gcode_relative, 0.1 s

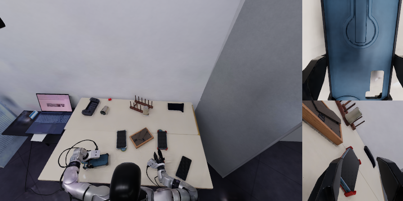R 306 -138 92, 98 18 -7, 15 -51 84, 45. L 260 320 42, 4 -24 -97, -99 -17 0, 79. Camera -101 -68 1036, 70 -3 -71, -2 -100 2

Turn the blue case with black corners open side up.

T1 G91 G1 X-4.9 Y2.8 Z0.2 A-2.5 B-1.4 C1.5 S44.7
T2 G91 G1 X0.5 Y-12.3 Z2.8 A0.0 B-1.1 C-2.3 S64.5
